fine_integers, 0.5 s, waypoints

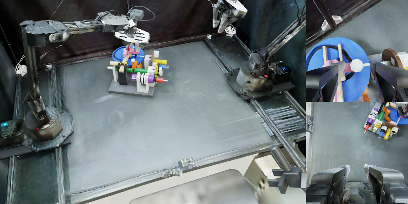R 16 -239 353, 0 37 -93, 100 0 0, 28. L 261 15 159, 46 -33 -82, -58 -81 0, 40. Camera -712 228 864, 64 -19 -74, -29 -96 0
1582,-23853,35299,-20116,-20173,-3880,2818,26121,1532,15866,27011,-8663,8461,4023

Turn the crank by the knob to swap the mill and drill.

1582,-23856,35297,-20115,-20180,-3880,2837,25990,1633,15851,26950,-8559,8495,0
